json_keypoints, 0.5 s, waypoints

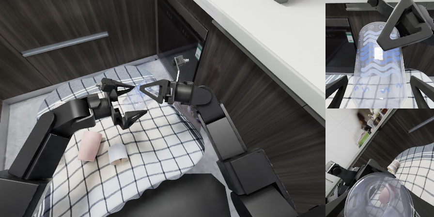R 498 71 256, 21 98 -5, 64 -18 -75, 67. L 475 103 227, 43 -86 -26, -90 -44 -2, 98. Base. Camera 218 26 615, 50 -1 -87, -1 -100 0
{"right": {"points": [473.1, -46.3, 262.7, 470.6, 78.6, 289.2, 526.2, 63.0, 223.6]}, "left": {"points": [422.9, 206.8, 257.4, 421.7, 76.8, 225.7, 527.8, 129.3, 227.8]}, "base": [0.0, 0.0, 0.000]}

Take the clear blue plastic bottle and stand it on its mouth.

{"right": {"points": [473.7, -41.7, 258.4, 473.9, 83.9, 276.1, 527.5, 65.3, 216.6]}, "left": {"points": [392.0, 285.2, 286.6, 390.5, 154.8, 255.3, 497.8, 208.1, 257.5]}}
